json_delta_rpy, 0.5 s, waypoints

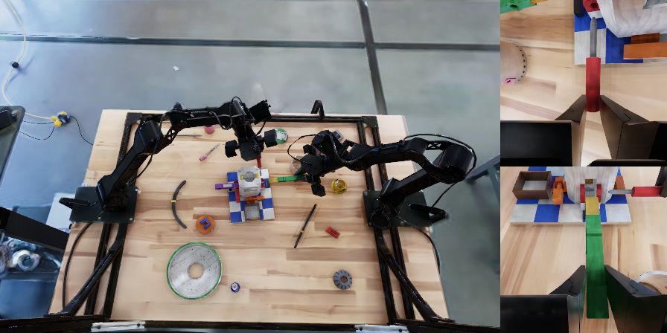R 98 -162 50, -9 70 -71, 99 12 -1, 16. L 186 -23 46, -20 -36 -91, -11 93 -34, 12. Camera -314 6 1024, 42 0 -91, 1 -100 1

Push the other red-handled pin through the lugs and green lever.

{"right": {"position": {"x": 0.1, "y": 7.2, "z": -8.1}, "rotation": {"roll": -0.2, "pitch": 0.3, "yaw": -0.1}, "grip": 0.00}, "left": {"position": {"x": -2.6, "y": 0.0, "z": -2.3}, "rotation": {"roll": -0.1, "pitch": 0.0, "yaw": 0.0}, "grip": 0.00}}
